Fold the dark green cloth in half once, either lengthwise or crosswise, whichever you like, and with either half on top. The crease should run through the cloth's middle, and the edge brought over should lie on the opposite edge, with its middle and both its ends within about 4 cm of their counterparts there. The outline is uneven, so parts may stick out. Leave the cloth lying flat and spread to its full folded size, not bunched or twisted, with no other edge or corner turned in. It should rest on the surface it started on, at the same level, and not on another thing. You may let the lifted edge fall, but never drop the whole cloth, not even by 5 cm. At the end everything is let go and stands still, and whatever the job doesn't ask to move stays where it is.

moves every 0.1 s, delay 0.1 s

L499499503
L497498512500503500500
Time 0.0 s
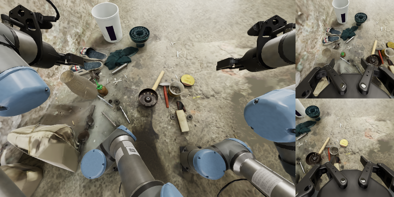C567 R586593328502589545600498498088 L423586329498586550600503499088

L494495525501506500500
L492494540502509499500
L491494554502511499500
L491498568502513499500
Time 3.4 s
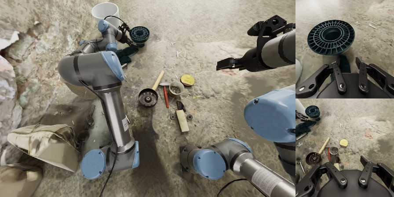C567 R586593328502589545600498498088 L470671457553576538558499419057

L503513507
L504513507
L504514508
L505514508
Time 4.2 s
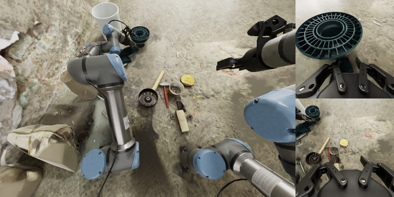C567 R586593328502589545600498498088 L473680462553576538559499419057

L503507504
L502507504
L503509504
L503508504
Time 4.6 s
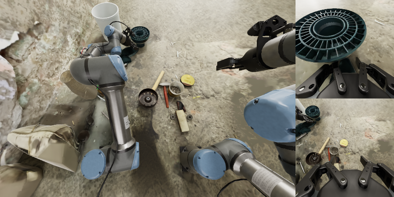C567 R586593328502589545600498498088 L474684464553576538559499419057

L502505503
L502505503
L503506502
L503507502
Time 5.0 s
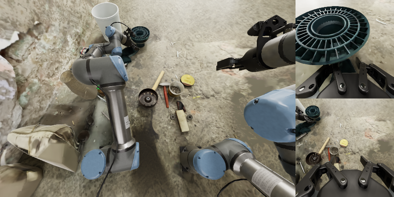C567 R586593328502589545600498498088 L475686465553575538559500419057

L503507501
L503507501
L503507501
L503507500
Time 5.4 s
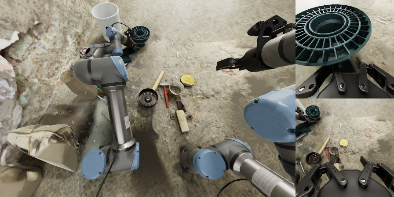C567 R586593328502589545600498498088 L476687466553575538559500419058

L502506500
L503506500
L503506500
L503506500
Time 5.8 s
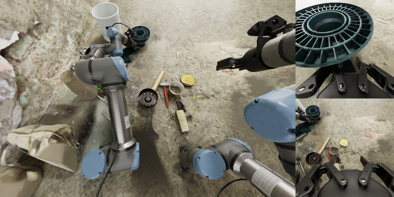C567 R586593328502589545600498498088 L476688466553575539559500419058

L503506499
L503507499
L503507499
L503508499
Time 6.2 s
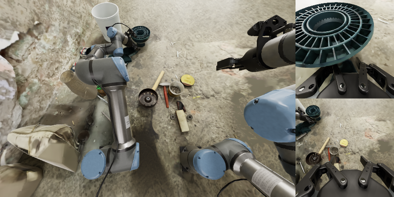C567 R586593328502589545600498498088 L477688467553575539559500419058

L503509498
L503509498
L504510498
L504510498
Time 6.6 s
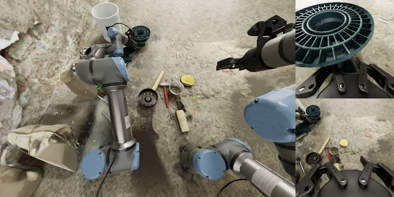C567 R586593328502589545600498498088 L477688468553575539559501419058

L504511497
L504510497
L503510496
L503510496
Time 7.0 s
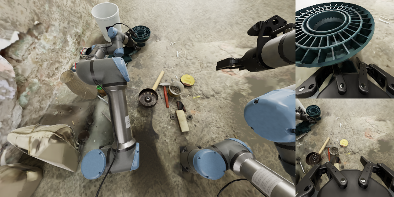C567 R586593328502589545600498498088 L477688468553575540559501419058

L503510495
L503510495
L503510495
L503510495
L503510495
L504504495
L504499495
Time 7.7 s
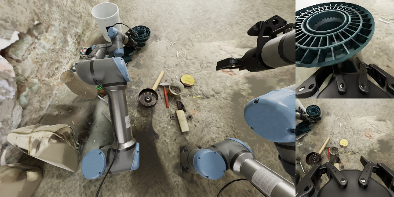C567 R586593328502589545600498498088 L477688468553575540559501419058

L504499495
L503500497
L502502498
L501502498
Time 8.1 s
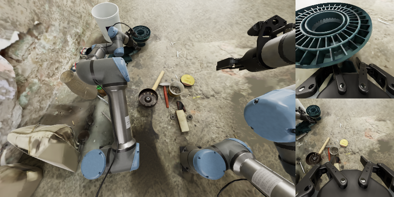C567 R586593328502589545600498498088 L478688468553575539559500419058

L501502498
L501502498
L501501498
L501501498
L501500498499500500460
L501498498499500500460
L501498498499500500460
L501500499500500500460
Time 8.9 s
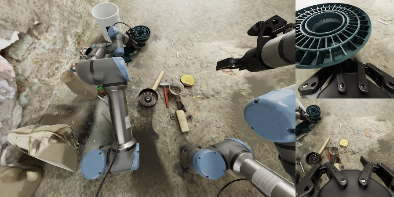C567 R586593328502589545600498498088 L478688467553575538559500419045

L501500499500500500460
L501500499500500500460
hold
hold
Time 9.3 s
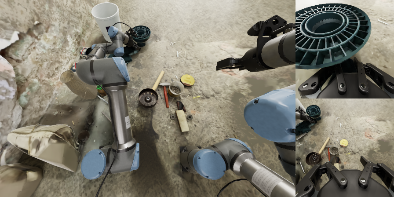C567 R586593328502589545600498498088 L478687467553575538559500419045

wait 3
L501498499499500500514
L501496499499500500514
L501496500500500500514
L500497500500500501508
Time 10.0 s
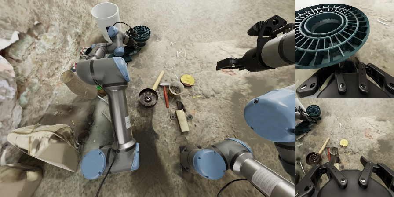C567 R586593328502589545600498498088 L479687467554576538559499419055

L499498500
hold
L499498500
L499498500
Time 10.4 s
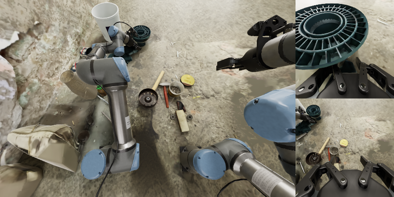C567 R586593328502589545600498498088 L479687467553576538559499419059

hold
hold
hold
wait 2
L500500500500500500460
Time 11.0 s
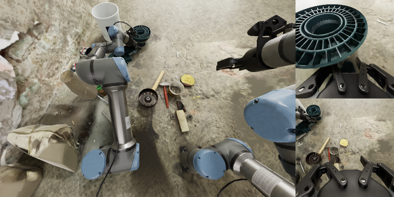C567 R586593328502589545600498498088 L479687467553576538559500419059

L500500500500500500460
L500500500500500499460
L500501500500500499460
L500501500500500500460
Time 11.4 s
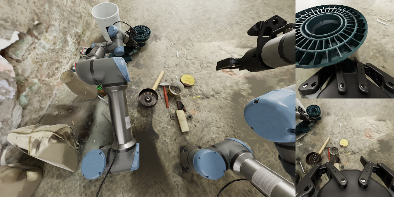C567 R586593328502589545600498498088 L479686467553576538559500419044

L500501500500500500460
hold
hold
hold
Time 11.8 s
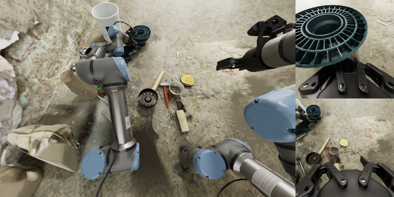C567 R586593328502589545600498498088 L479686467553576538559499419044

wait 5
L495492496501500498490
L489482491503500497490
L484474487504500496490
L484470488505501496490
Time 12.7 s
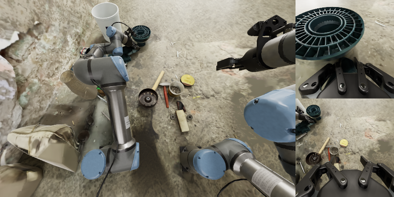C567 R586593328502589545600498498088 L477684465555574539558499419042

L483468487504502495461
L481465485504504495463
L478461482503505496463
L477459480503507496463
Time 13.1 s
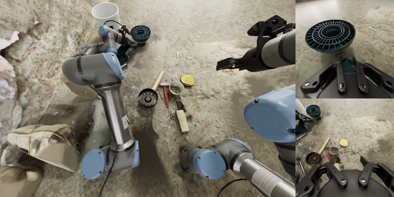C567 R586593328502589545600498498088 L470673460561568540556499417038

L476456479503507496490
L476455480504507495490
L477455480504504495490
L478455481503502495490
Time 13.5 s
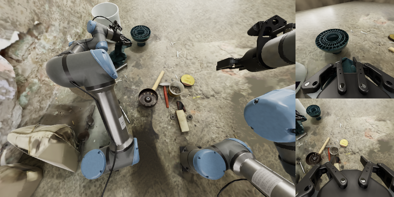C567 R586593328502589545600498498088 L462659452568563537549499413038

L479454482503501495490
L480453482503501495490
L481452482504501494490
L483452481504501494490
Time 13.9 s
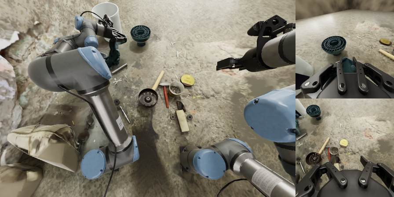C567 R586593328502589545600498498088 L455644445573557538547499412038

L487451481505500493490
L490450481504500493490
L498450479504501492490
L504449478504502493490
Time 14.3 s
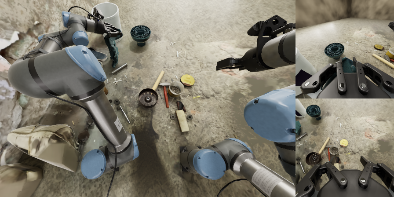C567 R586593328502589545600498498088 L450627439578549540547499412038

L515450476505503493490
L521450475504504493490
L525451475504504493490
L527451475503504494490
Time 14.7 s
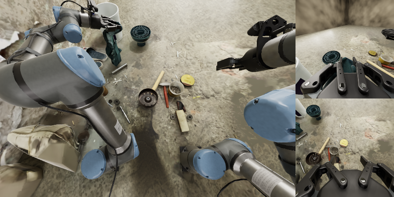C567 R586593328502589545600498498088 L455610430583539539543499410038

L518469484502502496490
L508485492
L501497499
L500497499
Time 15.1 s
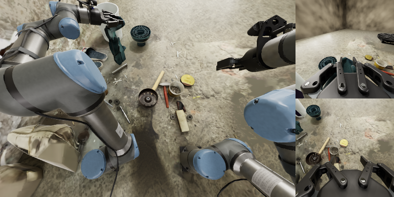C567 R586593328502589545600498498088 L461601425586534538541499409038

L500497499
L500497499
L500498500
hold
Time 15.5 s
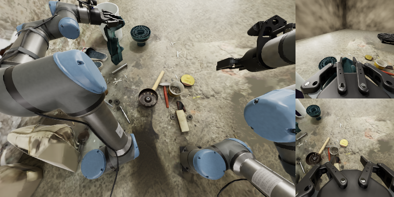C567 R586593328502589545600498498088 L461600425586534538541499409037

hold
hold
hold
L505499504501501500490
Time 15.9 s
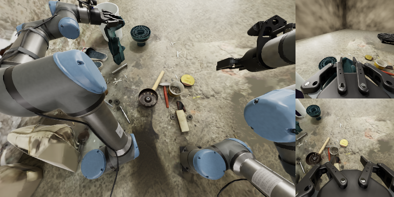C567 R586593328502589545600498498088 L461600425586534538541499409037

L520497514501502500490
L543497528501505500490
L569498539500507499490
L592499543501509498490
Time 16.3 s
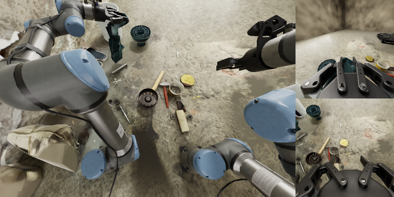C567 R586593328502589545600498498088 L470599431587534536538501407037

L612500539501509496490
L628502531501511495490
L636505517501512494490
L637508503500512494490
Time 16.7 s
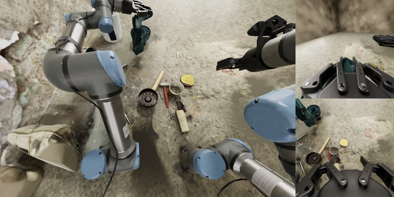C567 R586593328502589545600498498088 L504598444592530527528501404037

L630510489500511494490
L613512481499510495490
L589511479500509496490
L556509484499506498490
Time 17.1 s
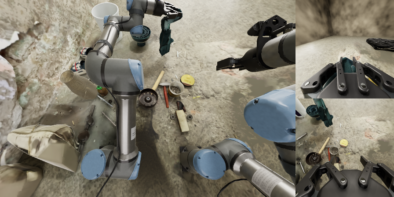C567 R586593328502589545600498498088 L555600442597522512512500401037

L525505492
L506504498
L501504500
L501504501
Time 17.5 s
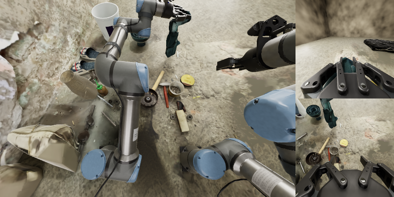C567 R586593328502589545600498498088 L565601439597521508509500400037

L501503500
hold
hold
hold
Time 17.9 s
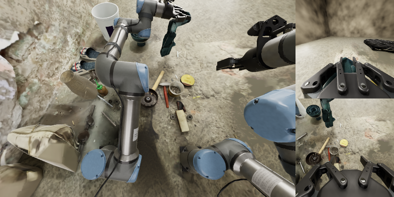C567 R586593328502589545600498498088 L565602439597521508509499400037

hold
hold
hold
hold
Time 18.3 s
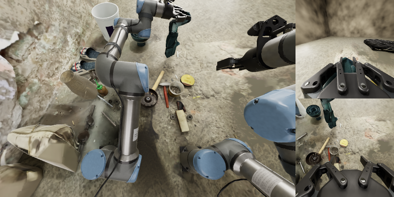C567 R586593328502589545600498498088 L565602439597521508509499400037

hold
hold
hold
hold
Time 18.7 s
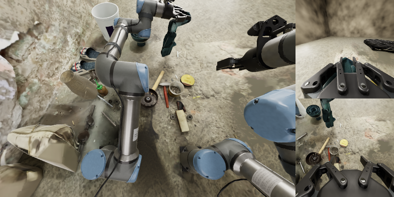C567 R586593328502589545600498498088 L565602439597521508509499400037

hold
hold
hold
hold
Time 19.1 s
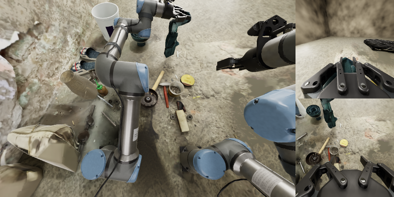C567 R586593328502589545600498498088 L565602439597521508509499400037

hold
hold
hold
hold
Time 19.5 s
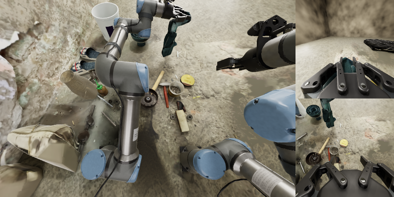C567 R586593328502589545600498498088 L565602439597521508509499400037

hold
hold
hold
hold
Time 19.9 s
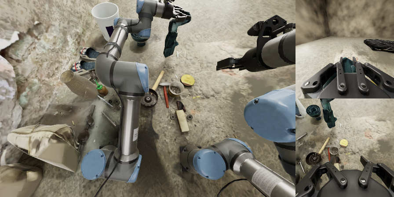C567 R586593328502589545600498498088 L565602439597521508509499400037

hold
hold
hold
hold
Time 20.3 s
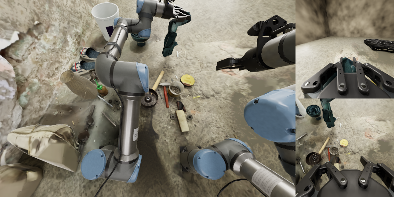C567 R586593328502589545600498498088 L565602439597521508509499400037

hold
hold
hold
hold
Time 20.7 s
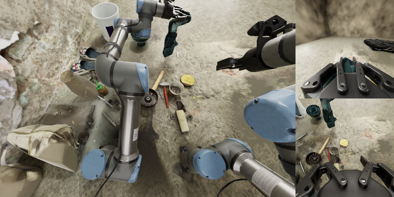C567 R586593328502589545600498498088 L565602439597521508509499400037

hold
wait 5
L496504499
L492509498
L489512498
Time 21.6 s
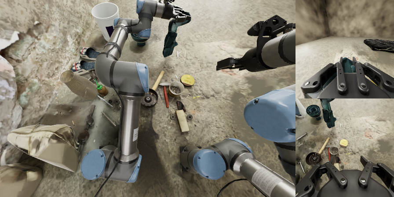C567 R586593328502589545600498498088 L565602439597521508509499400036

L488512499
L488512498
L488512498
L488512498
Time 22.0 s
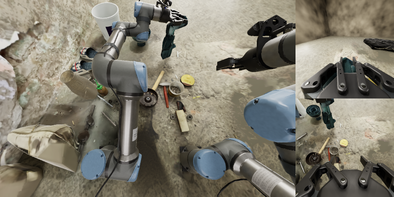C567 R586593328502589545600498498088 L561608437597521508509499400036

L490510499
L488508498
L486506497
L484507497
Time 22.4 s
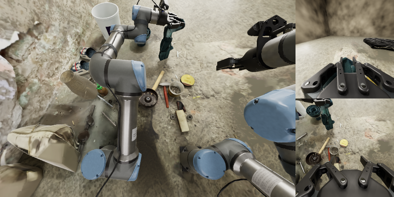C567 R586593328502589545600498498088 L557611437597521508509500400036

L484507497
L485508497
L485508497
L485508497
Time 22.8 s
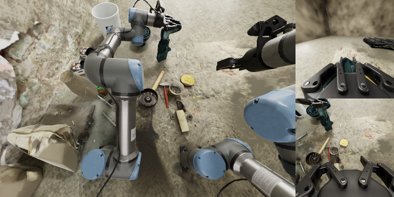C567 R586593328502589545600498498088 L553613435597521508509500400036

L486506498
L486506497500500501490
L486507497
L485508497
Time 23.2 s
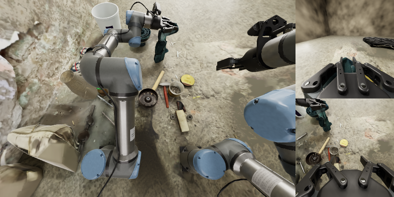C567 R586593328502589545600498498088 L547616434597522508508500400036

L485508498
L485508497
L484508497
L484509497500500501490
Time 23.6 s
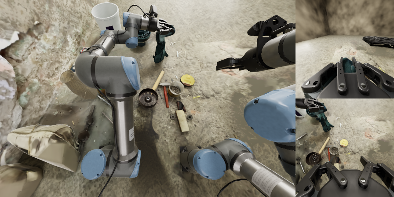C567 R586593328502589545600498498088 L542619432597522508508500400035

L486507498
L487508498
L487508498
L485509497
